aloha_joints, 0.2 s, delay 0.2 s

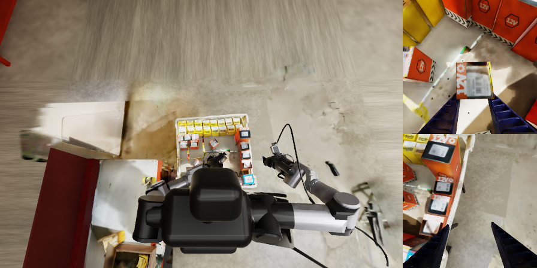R joints 19 -99 21 -121 -38 14 -46, 304 -393 249, 55 18 -82, 31 -95 0, 69. L joints -23 10 -61 -80 0 42 65, 300 -105 77, 43 -48 -77, -75 -67 -1, 44. Camera 71 9 1450, 30 1 -95, 0 -100 -1
[-0.404, 0.183, -1.057, -1.389, -0.007, 0.725, 1.137, 0.43, 0.331, -1.728, 0.360, -2.103, -0.662, 0.243, -0.804, 0.67]

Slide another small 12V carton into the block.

[-0.211, 0.104, -0.931, -1.445, -0.420, 0.892, 0.710, 0.32, 0.331, -1.728, 0.360, -2.103, -0.662, 0.243, -0.804, 0.68]
